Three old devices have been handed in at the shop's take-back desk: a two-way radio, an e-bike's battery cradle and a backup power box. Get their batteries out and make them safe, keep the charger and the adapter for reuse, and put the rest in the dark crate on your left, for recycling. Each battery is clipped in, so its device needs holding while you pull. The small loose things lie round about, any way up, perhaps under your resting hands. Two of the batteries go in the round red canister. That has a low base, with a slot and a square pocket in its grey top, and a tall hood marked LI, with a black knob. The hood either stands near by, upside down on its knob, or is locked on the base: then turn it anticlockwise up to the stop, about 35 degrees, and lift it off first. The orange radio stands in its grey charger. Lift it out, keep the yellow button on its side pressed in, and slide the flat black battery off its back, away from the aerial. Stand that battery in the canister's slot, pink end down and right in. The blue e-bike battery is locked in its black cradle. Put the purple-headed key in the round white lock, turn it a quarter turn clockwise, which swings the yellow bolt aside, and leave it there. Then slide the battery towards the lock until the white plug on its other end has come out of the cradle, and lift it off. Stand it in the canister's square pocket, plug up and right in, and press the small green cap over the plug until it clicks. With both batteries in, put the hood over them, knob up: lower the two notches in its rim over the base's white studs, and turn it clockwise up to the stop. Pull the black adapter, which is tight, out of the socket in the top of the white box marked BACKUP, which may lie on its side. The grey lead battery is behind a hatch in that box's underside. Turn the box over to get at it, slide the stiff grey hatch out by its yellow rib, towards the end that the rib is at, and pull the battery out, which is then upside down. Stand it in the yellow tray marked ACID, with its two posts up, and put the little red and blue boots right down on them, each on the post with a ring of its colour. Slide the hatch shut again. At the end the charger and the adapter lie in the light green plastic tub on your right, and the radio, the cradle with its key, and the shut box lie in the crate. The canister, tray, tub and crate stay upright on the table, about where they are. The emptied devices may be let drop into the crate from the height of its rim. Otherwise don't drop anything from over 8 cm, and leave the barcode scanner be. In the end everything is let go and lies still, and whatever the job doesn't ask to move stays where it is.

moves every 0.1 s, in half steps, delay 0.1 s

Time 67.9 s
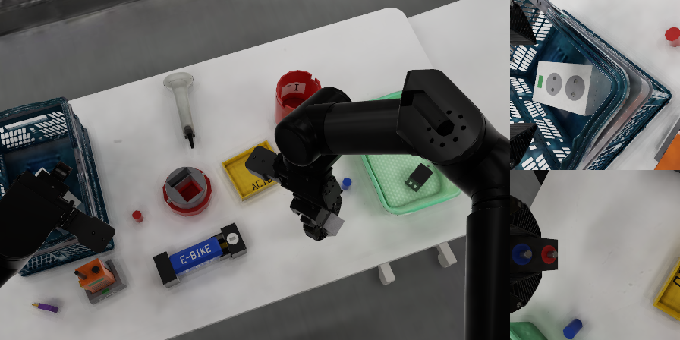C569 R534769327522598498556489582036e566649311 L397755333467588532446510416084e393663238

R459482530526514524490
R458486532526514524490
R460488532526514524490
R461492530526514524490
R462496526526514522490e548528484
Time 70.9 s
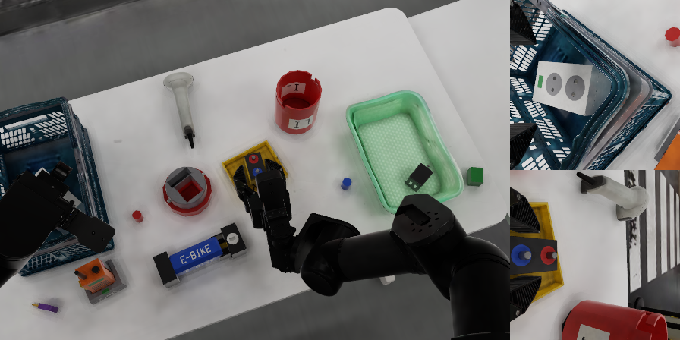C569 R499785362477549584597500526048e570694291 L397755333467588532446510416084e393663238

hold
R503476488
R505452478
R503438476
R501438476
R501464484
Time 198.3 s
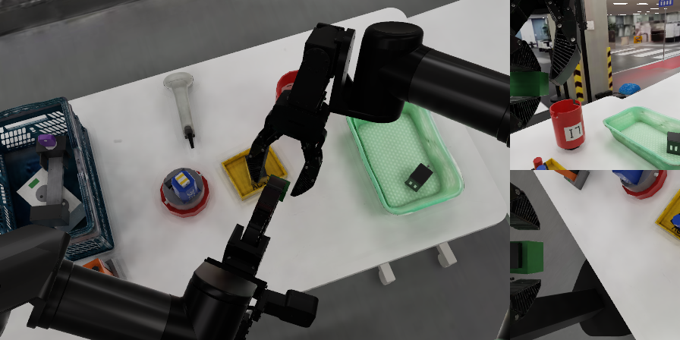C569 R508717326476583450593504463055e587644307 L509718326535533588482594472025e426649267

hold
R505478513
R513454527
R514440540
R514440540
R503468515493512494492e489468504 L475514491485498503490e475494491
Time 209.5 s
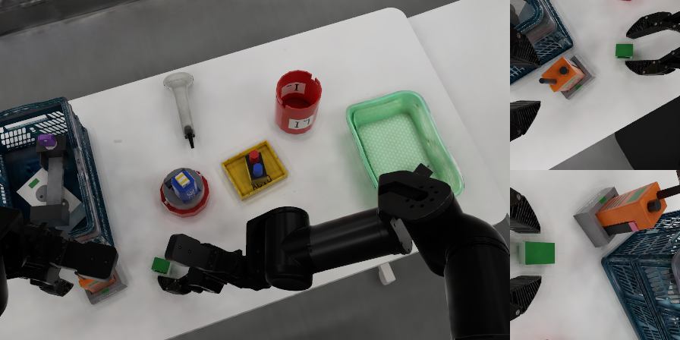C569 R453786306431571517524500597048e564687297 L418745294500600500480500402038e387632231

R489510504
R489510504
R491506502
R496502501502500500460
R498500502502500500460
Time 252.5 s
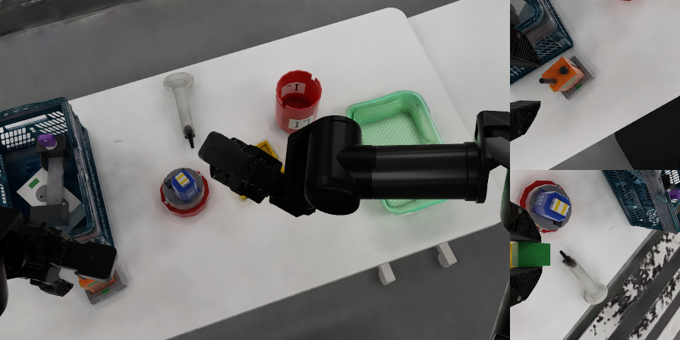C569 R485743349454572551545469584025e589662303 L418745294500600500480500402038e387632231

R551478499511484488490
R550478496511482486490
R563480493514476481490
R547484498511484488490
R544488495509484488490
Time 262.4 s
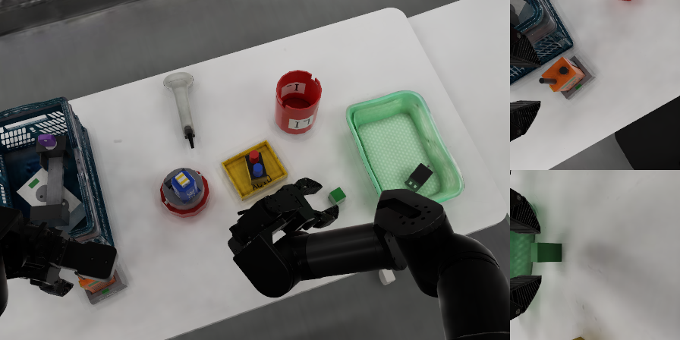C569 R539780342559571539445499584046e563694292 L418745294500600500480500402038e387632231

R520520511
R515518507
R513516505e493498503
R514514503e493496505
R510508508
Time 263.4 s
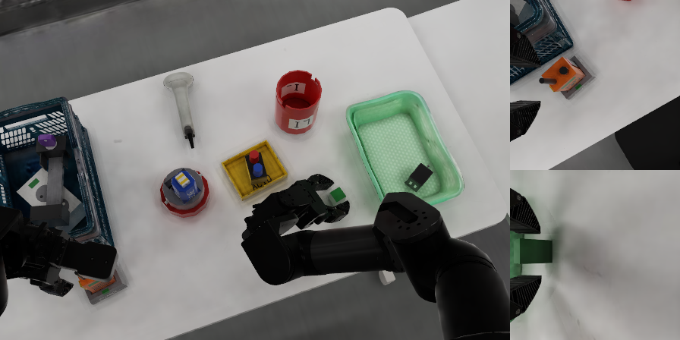C569 R545786346560571538447499585046e562696291 L418745294500600500480500402038e387632231

R502502498498502500460
R502502498500502500462
R500502498500500500475
R500502498500500500475
R500502498500500500475
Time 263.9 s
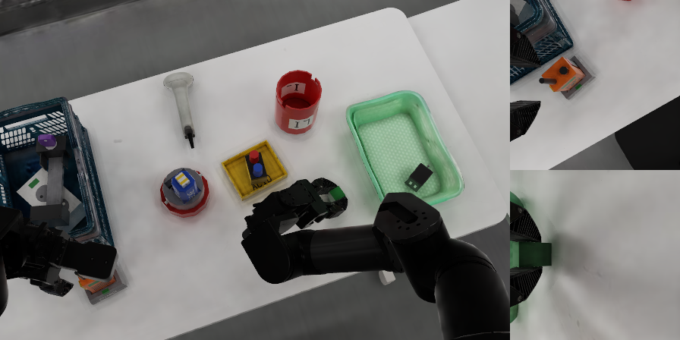C569 R545786346560571538447499585026e564694292 L418745294500600500480500402038e387632231

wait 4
R500468498
R500436498
R493420513496496507490
R486424515493494515490
R480434518487492524490
R473444519482488529490e566438525
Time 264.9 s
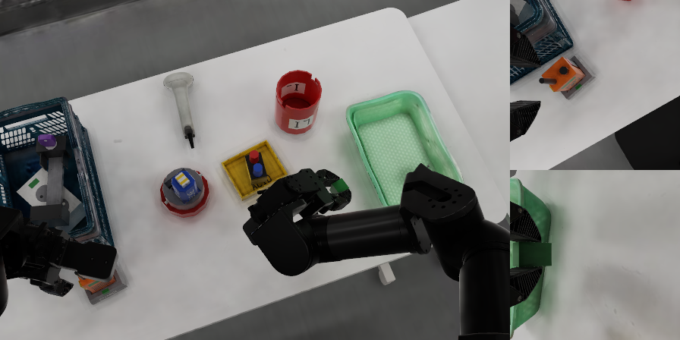C569 R543771346552578534444501583026e574685297 L418745294500600500480500402038e387632231

R471446520481488531490e564438518
R471444522483490531490
R469448520485492534490
R467450520485494534490
R464456517486498536490
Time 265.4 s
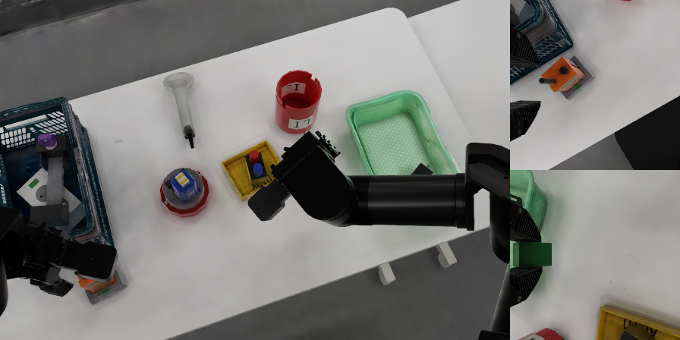C569 R536761349526594521437500578026e589674299 L418745294500600500480500402038e387632231

R463458519488500536490
R464466515489504534490
R461472512489506534490
R461476510490508535490
R465478511490510535490
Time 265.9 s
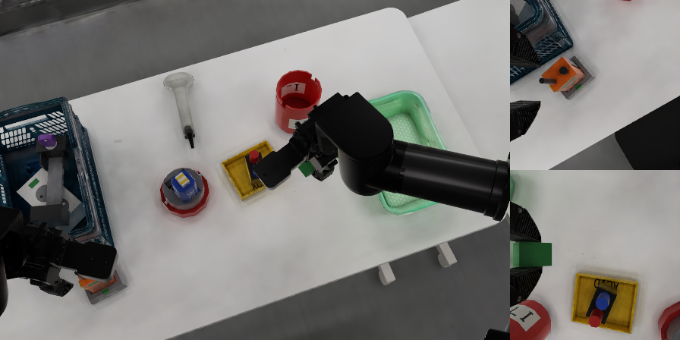C569 R525753351494599510442489580026e596671297 L418745294500600500480500402038e387632231

R463480508490512535490
R461480510491514533490
R459484508491516531490
R458486507493518531490
R456488505494522529490
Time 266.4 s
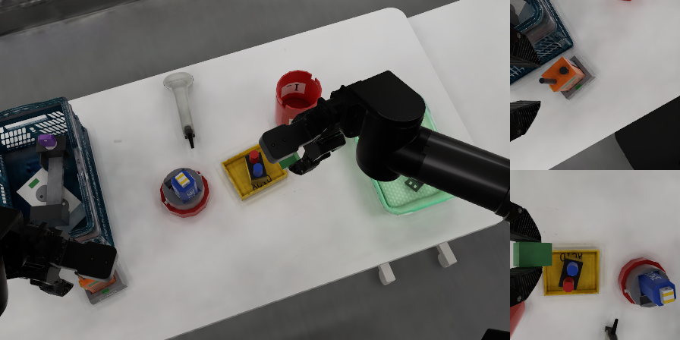C569 R514749352466594504457480588026e598673294 L418745294500600500480500402038e387632231

R456490503494524527490
R453492502494526527490
R451494500492526527490
R451494500493526525490
R451492500495528525490e492540480
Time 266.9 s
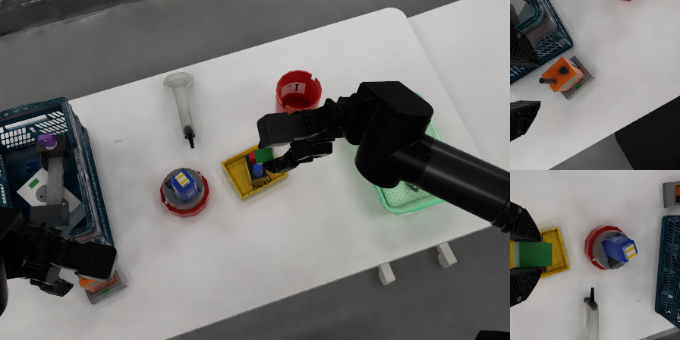C569 R503748353446584510484479596026e598679291 L418745294500600500480500402038e387632231

R449494497495528523490e487544477
R448496495493530521490
R444498496494532519490
R442500496494532517490
R442504494493532513490
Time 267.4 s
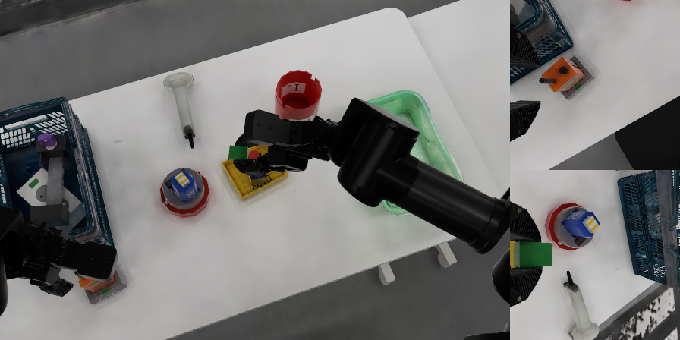C569 R489748353436574523516483597026e592689286 L418745294500600500480500402038e387632231

R442504494494534511490
R438504493494536509490
R439506491492534509490
R438506493492534509490
R442508496492536507490
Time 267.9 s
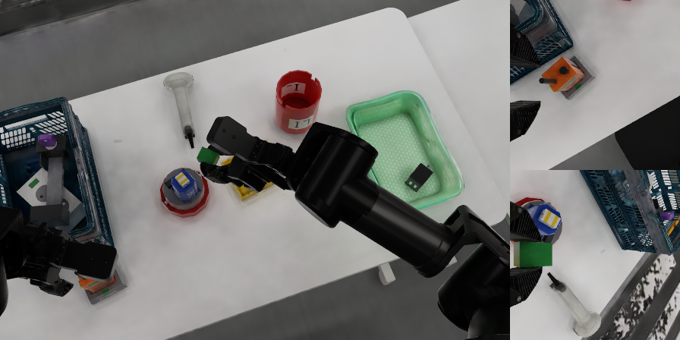C569 R474750352441571539547490588026e576702280 L418745294500600500480500402038e387632231

R466506495495522505490
R471506494495518505490
R472506504497524503490
R459506493495520505490
R482504498496512501490
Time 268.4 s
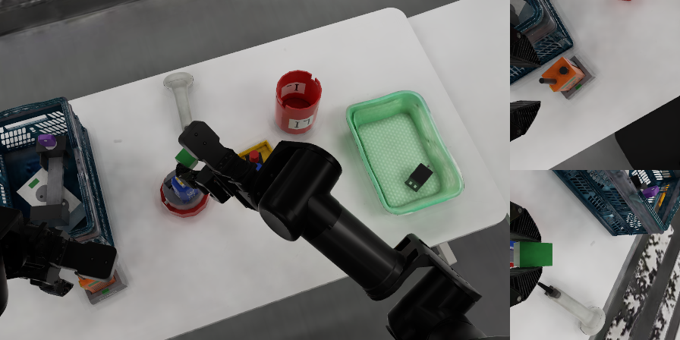C569 R465752350447570548564496577026e561709273 L418745294500600500480500402038e387632231

R487504501498510502490
R485502503500512502490e485500501
R480504498498512502490e487498503
R485502501498510502490
R483496502500508502490
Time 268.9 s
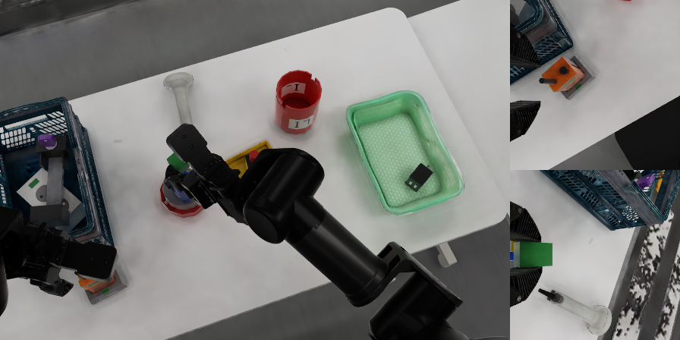C569 R461753350451571551571499570026e555710271 L418745294500600500480500402038e387632231

R484498501500508502490
R485502501500510502490e491496504
R492502500500506502490e503494513
hold
R501496506
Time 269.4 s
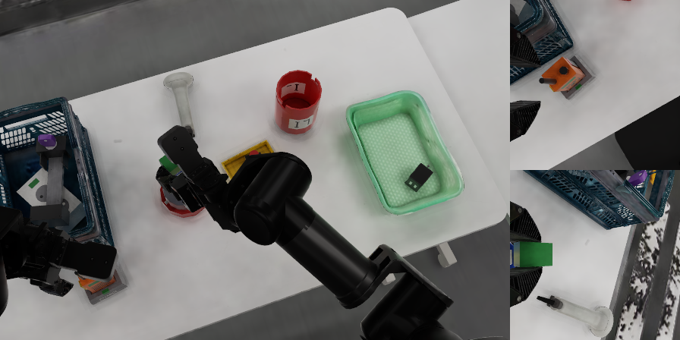C569 R458754350453570553575501566026e553710271 L418745294500600500480500402038e387632231

R501496504
R501496504
R501496504
hold
hold
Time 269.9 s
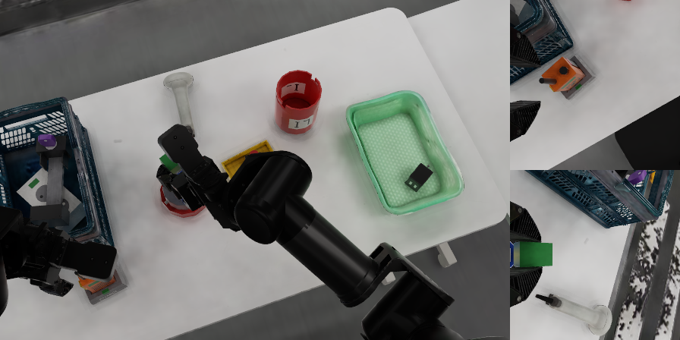C569 R459753350453570553575500566026e554710271 L418745294500600500480500402038e387632231

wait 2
R508502490
R516502481
R520508476498500498490
R516506481e526500504
R511504488e524494511
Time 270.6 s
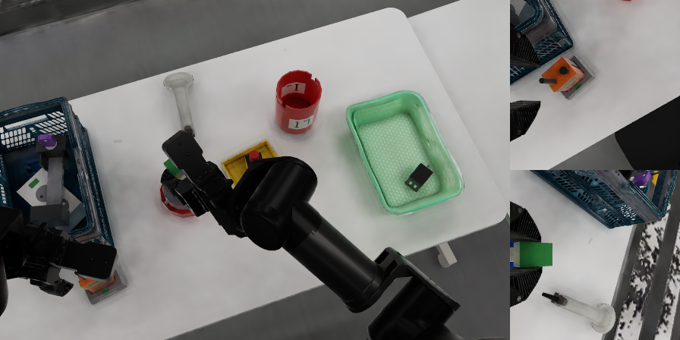C569 R461753346453571553575500566026e556710270 L418745294500600500480500402038e387632231

R510506494
R504506493
R506510489
R509514488e522496505
R508510490e520494511
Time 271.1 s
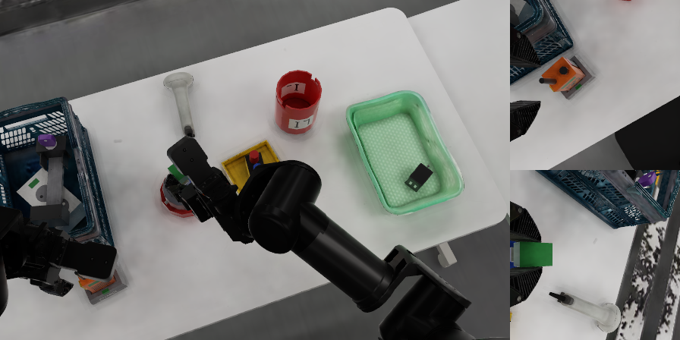C569 R463755344453571553575500566026e560710271 L418745294500600500480500402038e387632231

R505506497
hold
hold
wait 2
R500504500498500500490
R500504498
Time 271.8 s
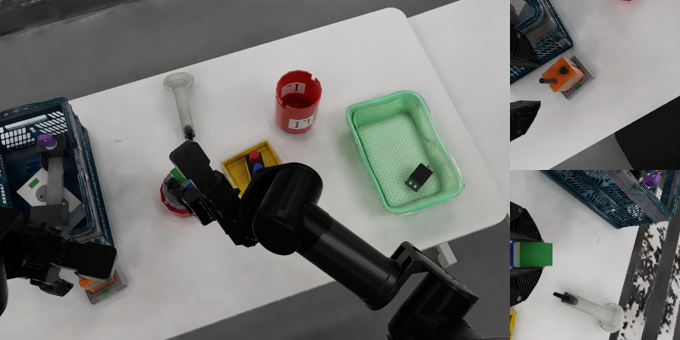C569 R464756344454571553575500566026e563709272 L418745294500600500480500402038e387632231

R500506498
R498506498
R500508498e510492512
R500510498e511492515
R503510505
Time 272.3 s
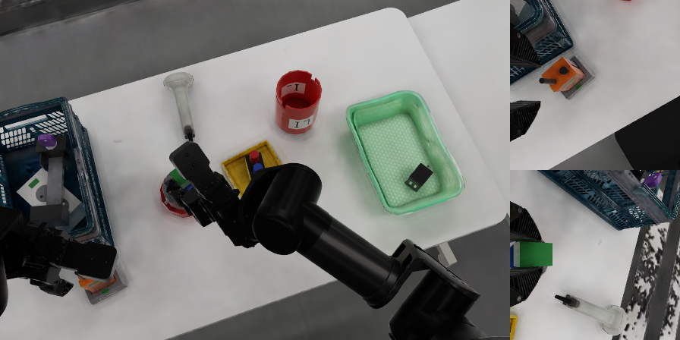C569 R464757344453571553575500566026e563709273 L418745294500600500480500402038e387632231

R500510502
R500508500
hold
hold
hold
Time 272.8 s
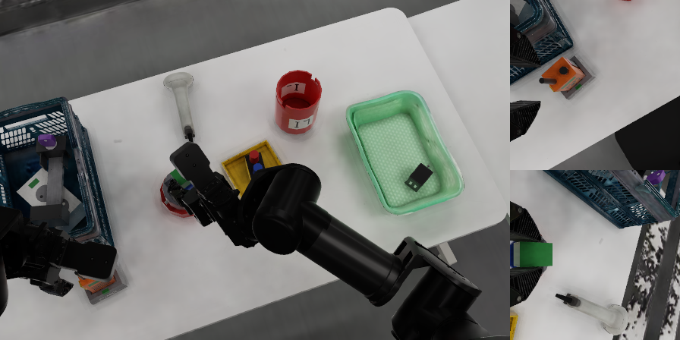C569 R463758344453571553575500566026e564709273 L418745294500600500480500402038e387632231

R502508498
R502514498
R503516497
R505518495
R508522491
R508518491e513496507
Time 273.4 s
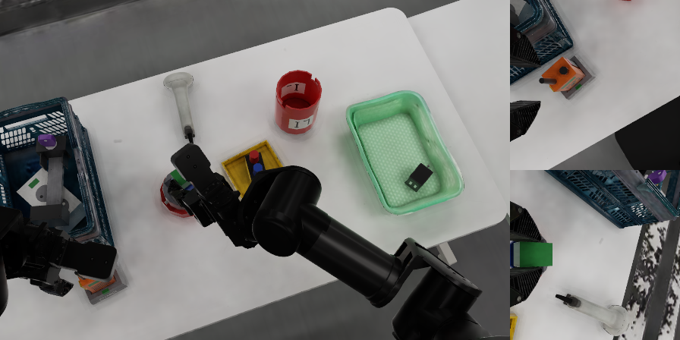C569 R464760344453570553575500566026e564709273 L418745294500600500480500402038e387632231

R506512493e510494508
R507512495
R507512495
R507512495
R507510495
R505510495
R505510495
R507510495
R507510495
R505510495
R505510495
R507510495
R507510495
R508514493
R510516492
R510516492
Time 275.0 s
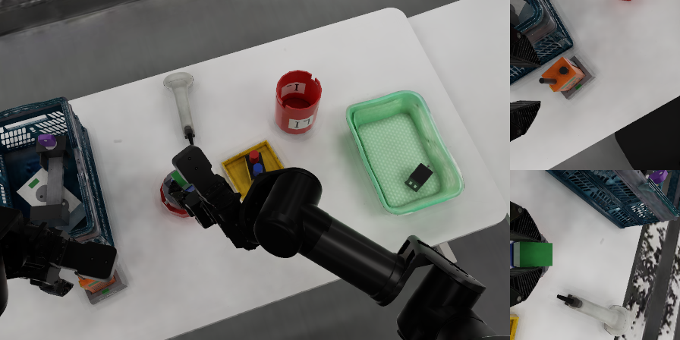C569 R464760344453570553575500566026e566708274 L418745294500600500480500402038e387632231

R508516491
R508516491
R508516491
R508516491
R508516491
R508516491
R508516491
R508516491
R508516491
R508516491
R508516491
R508516491
R503508497497500497514 L502492500500516500540
R498502502497500497508 L506486501500532500540
R508486490497500497506 L503490503500538500533
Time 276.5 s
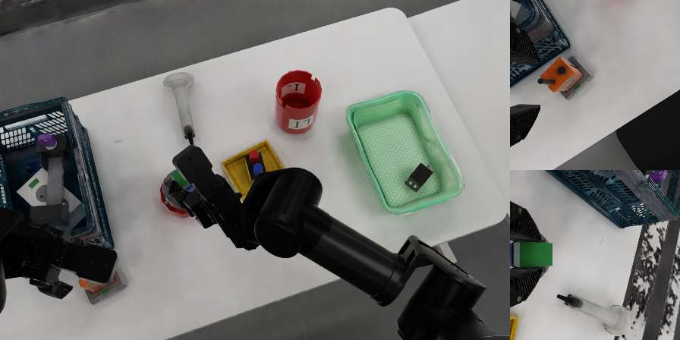C569 R464760345453571553575500566032e566708274 L419744294500600500469500405065e387632231

R518470473 L502496502500538500515
R522456472 L500506502500538500506
R523450476 L502514502500538502500
R513466488e522496501 L502528500500538502500
R502482498e513494507 L504536499498538500500e508522520
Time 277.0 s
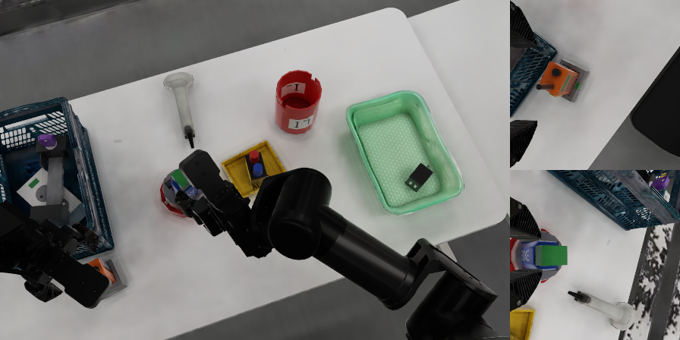C569 R469754338454572551575501566032e569709272 L421746295500600501437501422080e388632233

R497490503 L502546498498536500500e509528523
R495490503 L505546503500532500500
R495490505 L503536503500524500500
R495490505 L500530500498516500500
R497492503 L498528500498514500500
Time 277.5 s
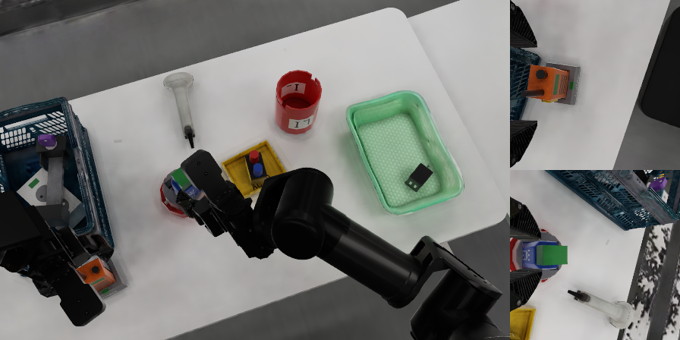C569 R469753338454572552575500566032e571708273 L422755296500600500420500441080e391636239

R500494502 L500524498500512500500
L498520498500508500500
L500518498500508500500
L500518498500508502500
L501516496498508500500
